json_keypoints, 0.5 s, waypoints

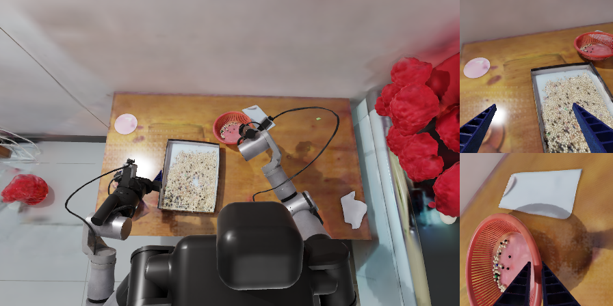R 536 -82 74, 54 -3 -84, -62 -69 -38, 15. L 346 322 228, 79 -22 -57, -26 -97 1, 103. Camera 77 31 1231, 31 -2 -95, -3 -100 1
{"right": {"points": [470.6, -78.6, 174.6, 546.4, -70.1, 80.4, 524.7, -94.1, 67.2]}, "left": {"points": [250.8, 348.2, 296.6, 330.0, 262.5, 228.8, 361.8, 381.7, 227.6]}}

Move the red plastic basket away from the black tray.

{"right": {"points": [479.8, -59.0, 154.9, 550.5, -59.5, 57.4, 537.3, -72.6, 49.9]}}
